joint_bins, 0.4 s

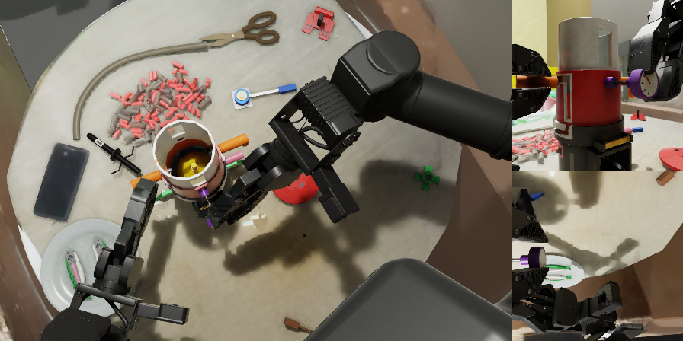R joints -13 -39 28 -104 38 -53 51, 304 -4 160, -1 77 -64, 15 63 76, 32. L joints -79 44 -143 -103 -15 19 58, 415 60 155, 59 -81 -2, 0 2 -100, 16. Camera 182 20 1005, 17 -13 -98, -61 -79 0

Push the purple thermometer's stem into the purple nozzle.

122 129 129 136 127 125 128 0 128 128 128 128 128 128 128 0
